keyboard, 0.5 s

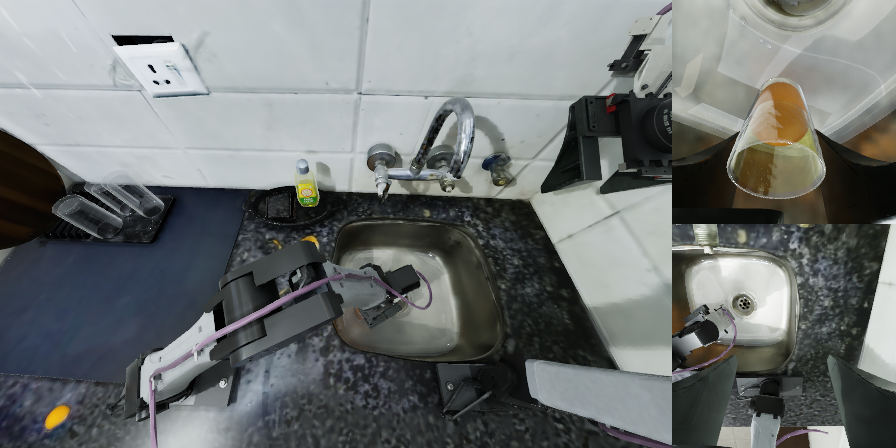R 360 247 216, 1 90 43, 100 0 -2, 87. L 82 684 112, 13 99 7, 49 0 -87, 63. Camera 543, 0 86 51, 100 0 0

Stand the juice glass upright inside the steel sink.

L> f1 x41
